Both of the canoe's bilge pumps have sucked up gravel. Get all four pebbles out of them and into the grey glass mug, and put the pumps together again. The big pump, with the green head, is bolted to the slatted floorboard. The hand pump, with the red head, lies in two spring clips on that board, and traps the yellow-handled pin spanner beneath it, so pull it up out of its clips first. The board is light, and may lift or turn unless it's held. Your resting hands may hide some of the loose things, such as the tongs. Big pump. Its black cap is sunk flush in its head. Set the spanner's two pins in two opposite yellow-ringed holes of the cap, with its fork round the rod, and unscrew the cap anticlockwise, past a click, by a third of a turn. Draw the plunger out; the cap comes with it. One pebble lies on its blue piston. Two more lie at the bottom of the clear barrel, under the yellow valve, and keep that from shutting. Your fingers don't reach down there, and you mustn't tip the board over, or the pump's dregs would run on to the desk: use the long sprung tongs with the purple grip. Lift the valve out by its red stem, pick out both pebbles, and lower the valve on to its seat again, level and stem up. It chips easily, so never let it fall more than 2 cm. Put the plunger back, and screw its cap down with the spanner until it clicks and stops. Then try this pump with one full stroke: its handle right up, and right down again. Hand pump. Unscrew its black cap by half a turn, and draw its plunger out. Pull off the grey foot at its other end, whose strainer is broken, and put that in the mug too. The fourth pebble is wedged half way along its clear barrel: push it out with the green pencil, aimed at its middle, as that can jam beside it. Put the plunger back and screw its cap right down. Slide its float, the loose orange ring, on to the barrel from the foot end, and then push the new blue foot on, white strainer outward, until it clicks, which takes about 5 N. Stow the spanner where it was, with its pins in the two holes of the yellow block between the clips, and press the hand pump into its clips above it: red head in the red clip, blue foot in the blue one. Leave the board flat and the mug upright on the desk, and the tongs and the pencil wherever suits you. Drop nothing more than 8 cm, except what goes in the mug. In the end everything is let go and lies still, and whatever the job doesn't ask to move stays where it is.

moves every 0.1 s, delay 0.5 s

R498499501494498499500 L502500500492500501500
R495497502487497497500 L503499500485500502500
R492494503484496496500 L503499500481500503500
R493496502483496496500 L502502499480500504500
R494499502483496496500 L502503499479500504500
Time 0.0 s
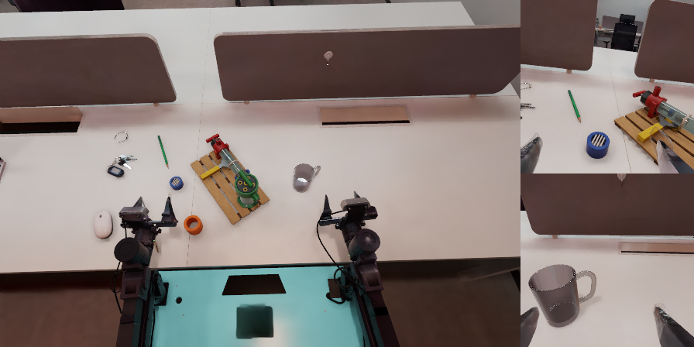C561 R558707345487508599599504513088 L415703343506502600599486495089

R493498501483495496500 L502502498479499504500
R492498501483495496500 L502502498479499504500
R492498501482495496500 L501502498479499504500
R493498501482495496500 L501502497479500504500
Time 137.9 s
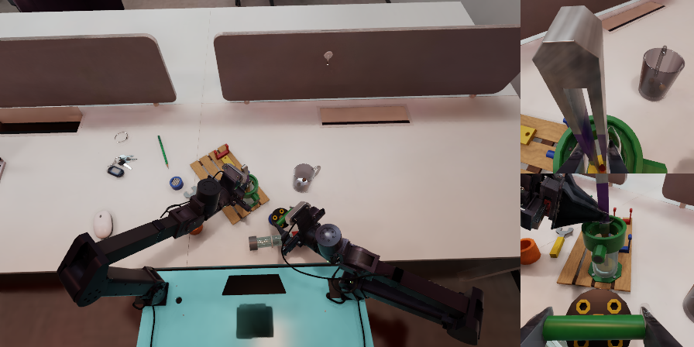C561 R512705327434534567571502570066 L486706357560542568575500434015

L500502500499500501492
L500503500
L500503500
L500502500
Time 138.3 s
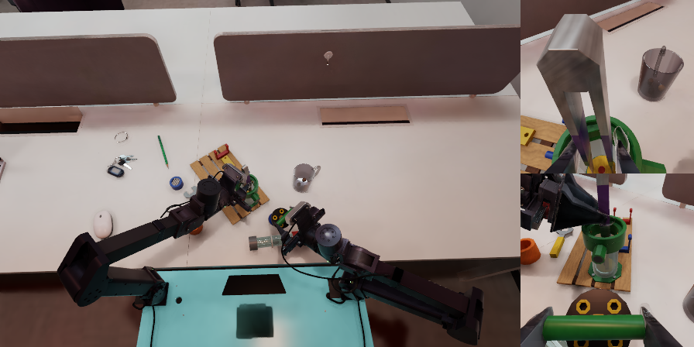C561 R512705327434534567571502570066 L486706357560542568575500434026

L500502500500499501495
L500503500499499501505
L499502501
L500502500
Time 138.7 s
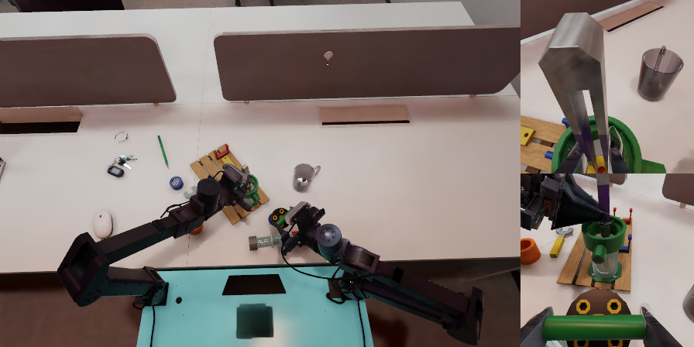C561 R512705327434534567571502570066 L486706357560542568575500434018

L500503500
L500503500
L500502500500500500514
L500502500
L499502500499500500496
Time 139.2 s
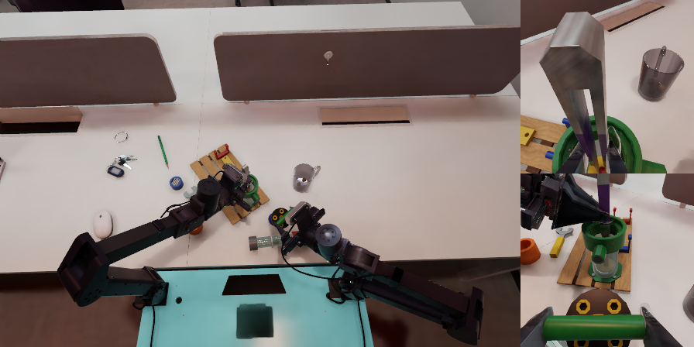C561 R512705327434534567571502570066 L486706357560542568575500434015

L499504500499499501490
L499504499499500501494
L499504500
L499504500
L499504500
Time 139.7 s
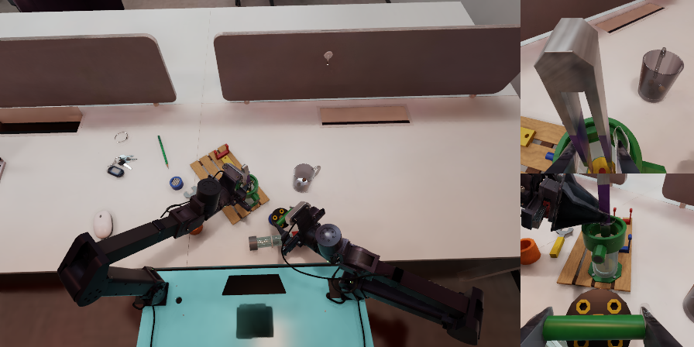C561 R512705327434534567571502570066 L486706358560541568575500434026

L499504500
L499504500
L499487499
L499469499
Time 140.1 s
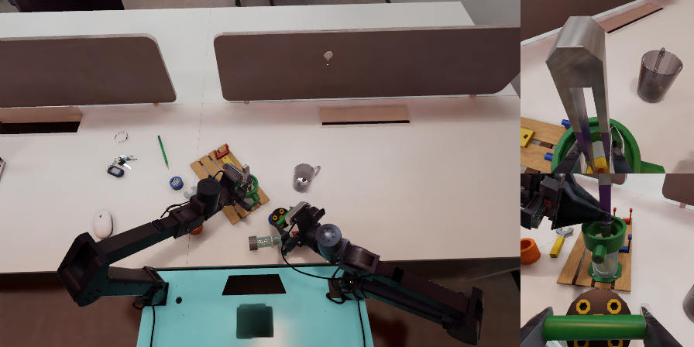C561 R512705327434534567571502570066 L486706357561541568575500434020

L498456499
L498453500
L497457499
L497458498
L497457498
L497456498
L497473499
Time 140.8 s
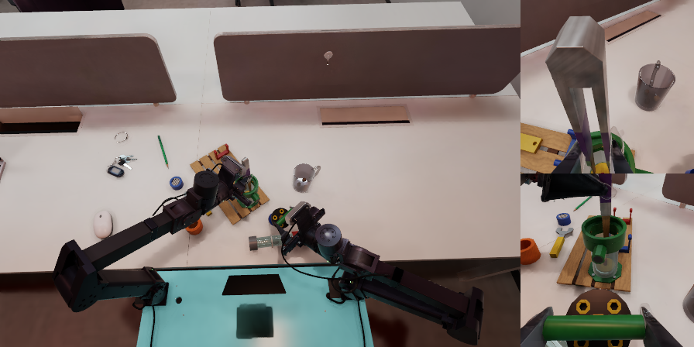C561 R512705327434534567571502570066 L486694358561542568575500433020

L498492499
L498503500
hold
hold
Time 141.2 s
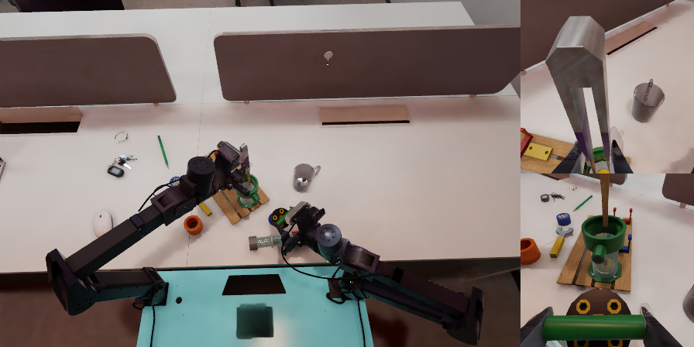C561 R512705327434534567571502570066 L486675357561542568574500433020

hold
hold
hold
hold
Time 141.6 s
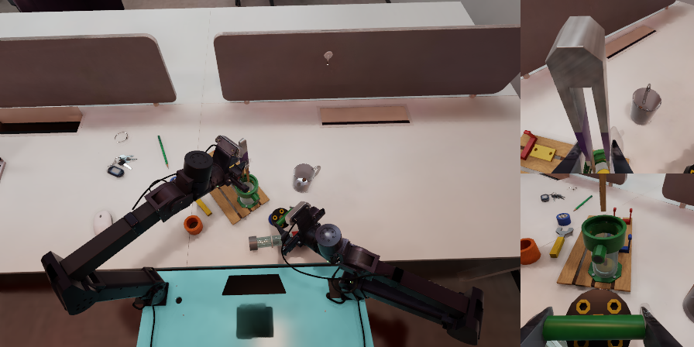C561 R512705327434534567571502570066 L486673357561543567574500433020

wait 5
L500499500500500500480
L500499500500500500480
L500500499500500500489
L500501499500500500489
L500501500500500500489
L486508498495497503490
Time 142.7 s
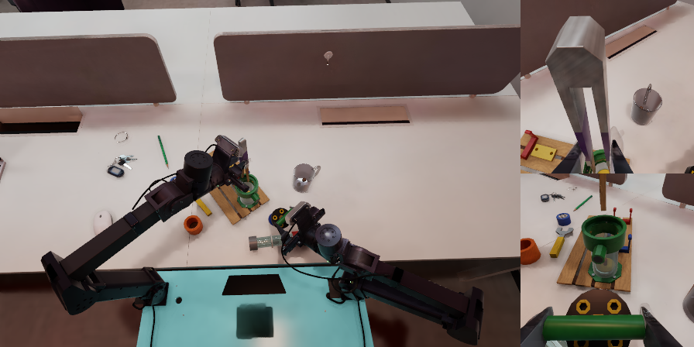C561 R512705327434534567571502570066 L486673357560542568575500434012

L472514495489494507490
L472515494489494507490
L471515494488494507490
L468518494487494507490
L472516493488495506490
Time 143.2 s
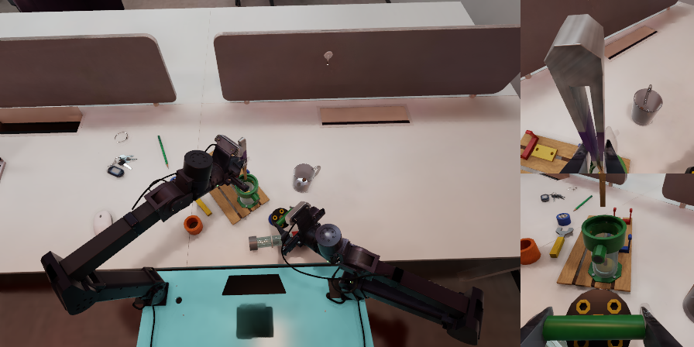C561 R512705327434534567571502570066 L485674357559544567575499434011

R498488508499499497490 L476515492489495505490
R496476516497498493490 L477515493488495505490
R495469520496496491490 L475517494488494505490
R496484511497496493490 L484513495491496503490
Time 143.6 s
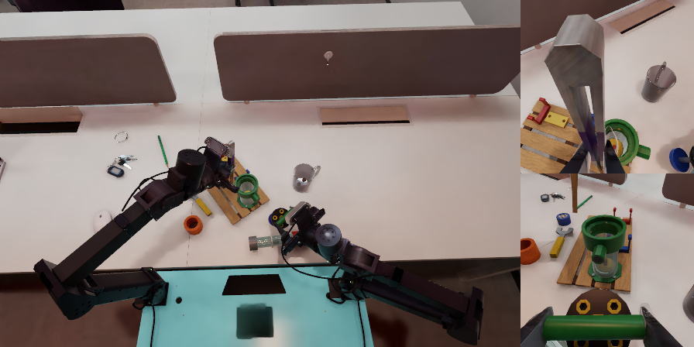C561 R512705327434534567571502570066 L472679355548559565582497442011

R495488510496496492490 L485514494491496503490
R493483514495495491490 L482516494489495503490
R491474519495495491490 L477519494487493503490
R495485511497496494490 L485514494491496502490
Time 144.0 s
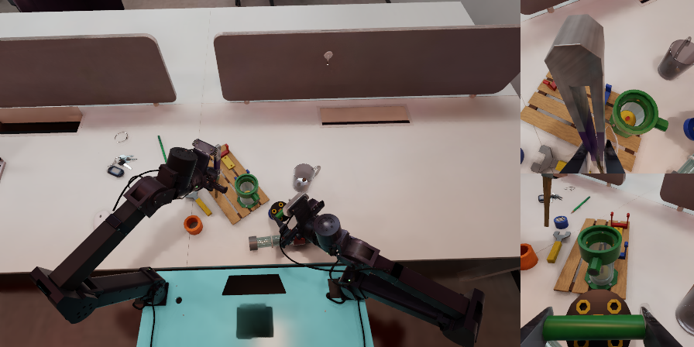C561 R510698331435538566571500570066 L464683353540569560586495449011

R492490511496494494490 L487514494491496502490
R486488514494492493490 L484517494489495502490
R482480519494491493490 L478521493487492503490
R489489511496494495490 L486515494491495502490
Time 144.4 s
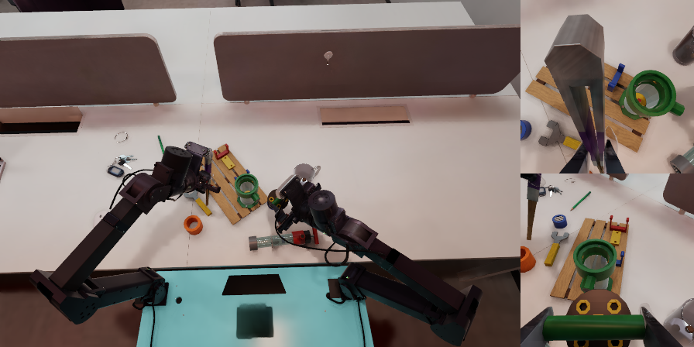C561 R508689338436546562568497573066 L457688352533577555589493456011

R486495510494492495490 L487516494490495502490
R479496513493489494490 L483520493488494502490
R473492517493487495490 L479523492486492502490
R472501513493486495490 L478523491486492502490
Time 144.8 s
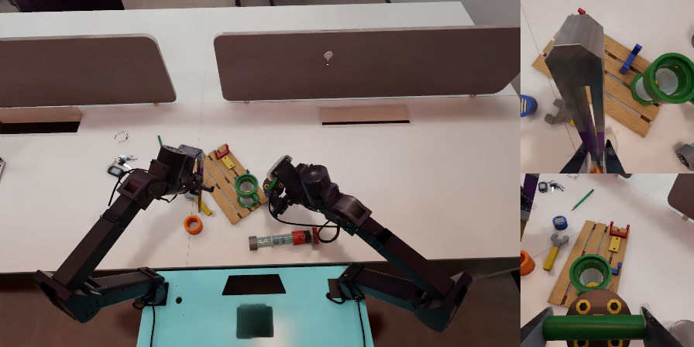C561 R503682345437553556564495577066 L450693350527583548593490464011

R469510510492484496490 L477525491485491503490
R472513505492485497490 L480522491486492503490
R480517501494489498490 L478524490485491502490
R487519498496492499490 L474527489483490502490
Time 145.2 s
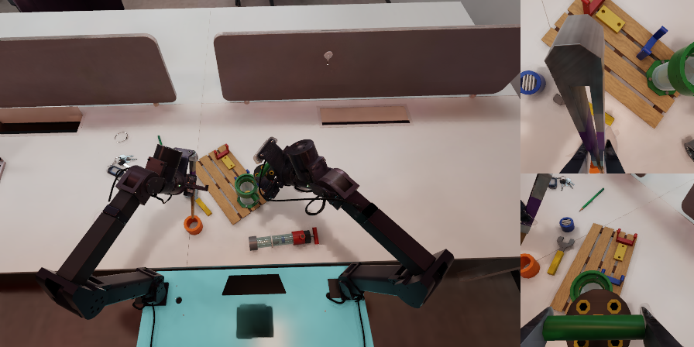C561 R496677352435560547556496583066 L443699349521589541596489474011

R492514497497495499490 L481521490487493502490
R495507496498496500490 L481520489486492501490
R498502495498497500490 L476522489484489501490
R499500495 L481519490487491501490
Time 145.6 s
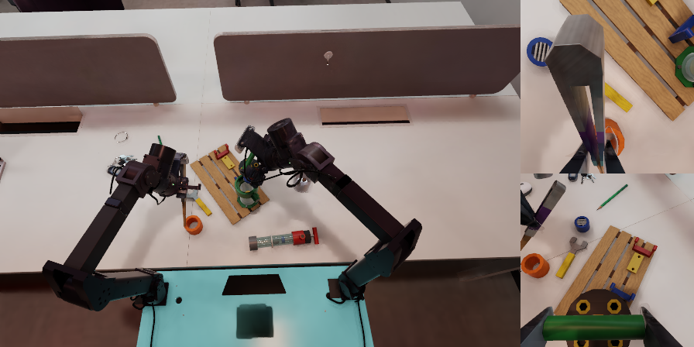C561 R484680358432566530541500591066 L434707347514595527599489489011

R499501495 L481518489487491500490
R500502495 L476521489485489500490
R500502495 L471525487481486500490
R500502494 L472525486481485499490
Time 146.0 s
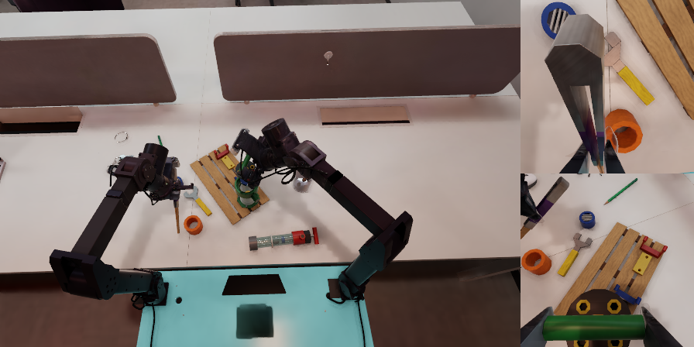C561 R482684358431568527538501593066 L427713345510598515599489501011

R500502494 L473522486482485498490
R500502495 L473520487483484497490
R500501494 L475519487483484496490
R500502494 L477518487484484496490
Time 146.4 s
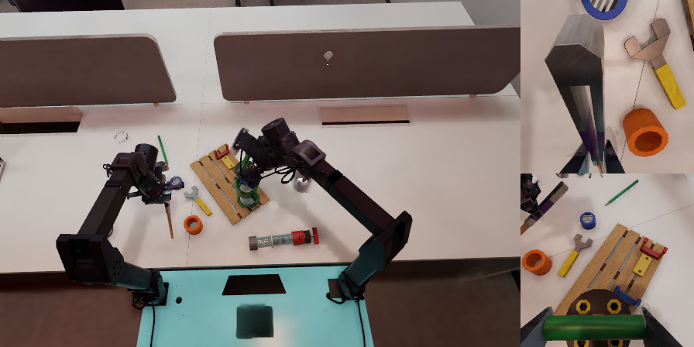C561 R482683358431567527537501593066 L417721343509600501598491517011

R500502494 L488511489488490496490
R500502494 L491509489490492497490
R500501494 L492510490490492496490
R500501494 L491511489490492497490
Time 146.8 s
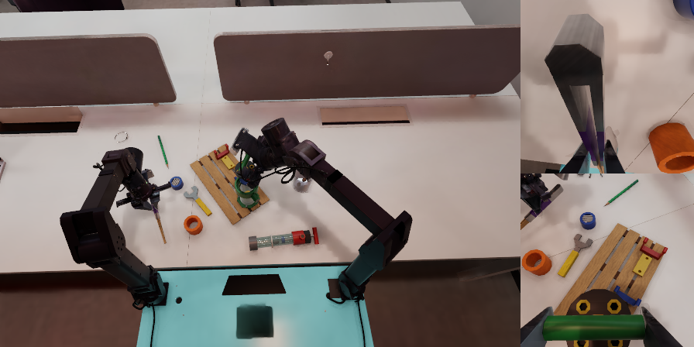C561 R482683358431567527537501593066 L406729340512598484592495538011

R500502495 L493509489491493497490
R500502494 L498504491493496497490
R500502494 L501505491495497498490
R500502494 L503505492496499498490
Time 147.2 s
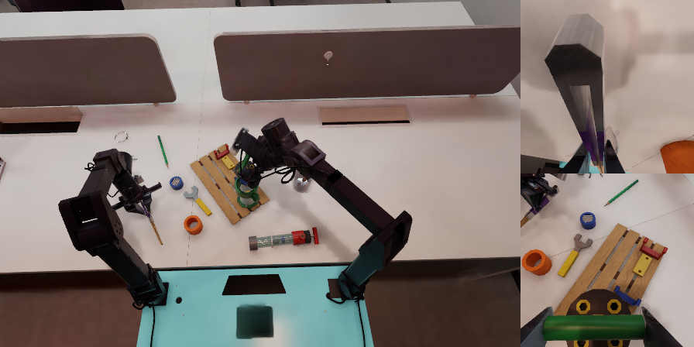C561 R482683358431567527537501593066 L398735338518595474585498552011

R500501495 L503507492496499498490
R500501495 L503508492496499498490
R500501495 L503508492496499498490
R500501496 L502507492496499498490
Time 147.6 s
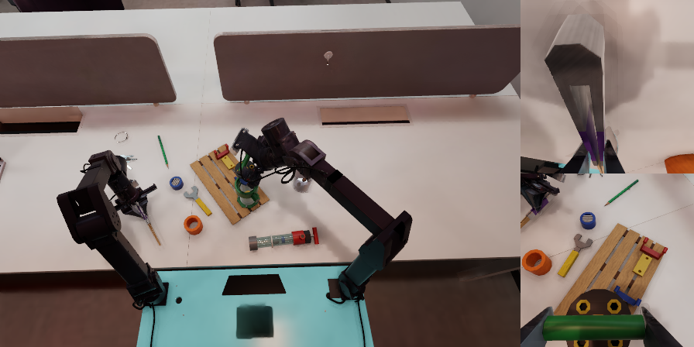C561 R482683358431567527537501593066 L395738337521593471582500557011

R500501496 L503504492496499498490
R500501497 L503501492496499498490
R500501496 L504501492496499498490
R500501496 L504501492496499498490
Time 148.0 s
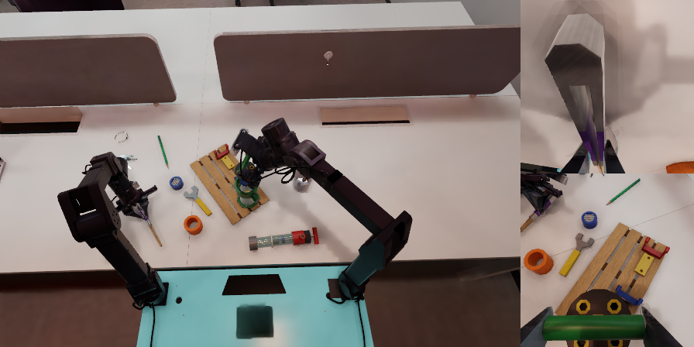C561 R482684358431568526537502593066 L395741337521593470582500558011

R500501496 L503501492496500498490
R500501496 L503501492496500498490
R500501497 L504501492497500498490
R500501497 L504501492497499498490
R500501498 L504501492497499498490
L503501492497500498490
L503501493497500498490
L503501493497500498490
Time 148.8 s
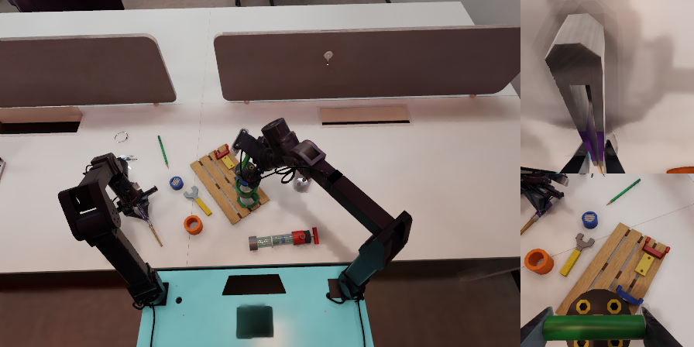C561 R482684358431568526537502593066 L395742337521593470581500558011

L503500493497500498490
L503500492497500498490
L503501492497500498490
L503501493497500498490
L504500493497500498490
L504500493497500498490
R500504499501501501490 L504501493497500498533
R500508499 L504501493497500498533
R499512501502501502490 L504500492496500498524
R499514504502501502490 L504500492496500498506
R499513504 L507485492497500500500
R499510504 L511470494498501501500
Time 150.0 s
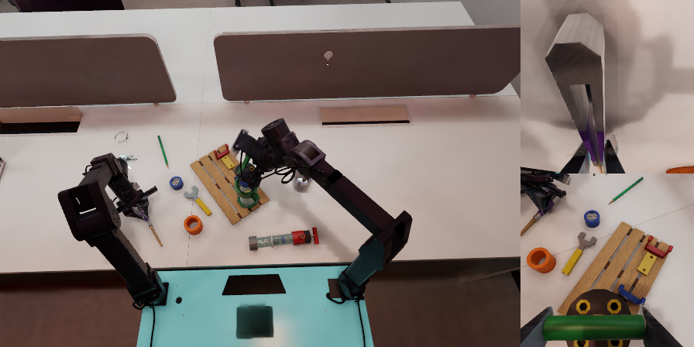C561 R482684357431568525536503593066 L395742337522593470581500559015

R500508503 L512465494
R500505503 L522478495499501505506
R499503503 L532490497501502510506
R499501503 L530495499502501509500
